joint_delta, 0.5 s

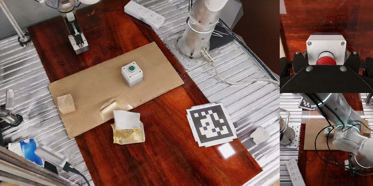R joints -15 -30 0 112 0 51 -15, 524 -254 63, -1 1 -100, 0 -100 -1, 71. Camera 612 510 893, -24 -40 -89, -88 47 3

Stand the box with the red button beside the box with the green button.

R495591504472498391499459
